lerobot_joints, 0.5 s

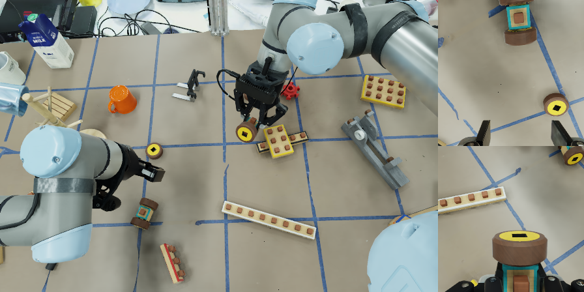R joints 99 -65 83 -88 -72 -143, 519 -75 168, -39 26 -88, 53 85 2, 32. L joints -91 -81 -133 -40 80 -156, 424 183 156, 26 -19 -95, 46 89 -5, 66. Camera 177 -20 802, 42 4 -91, -2 -100 -5
{"right_j1.pos": 98.6, "right_j2.pos": -65.1, "right_j3.pos": 82.9, "right_j4.pos": -88.0, "right_j5.pos": -72.2, "right_j6.pos": -143.3, "right_grip.pos": 36, "left_j1.pos": -91.1, "left_j2.pos": -81.5, "left_j3.pos": -132.7, "left_j4.pos": -39.6, "left_j5.pos": 79.6, "left_j6.pos": -155.6, "left_grip.pos": 75}

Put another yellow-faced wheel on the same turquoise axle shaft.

{"right_j1.pos": 98.6, "right_j2.pos": -65.1, "right_j3.pos": 82.9, "right_j4.pos": -88.0, "right_j5.pos": -72.2, "right_j6.pos": -143.3, "right_grip.pos": 1, "left_j1.pos": -85.6, "left_j2.pos": -104.6, "left_j3.pos": -123.0, "left_j4.pos": -32.9, "left_j5.pos": 77.8, "left_j6.pos": -126.7, "left_grip.pos": 75}
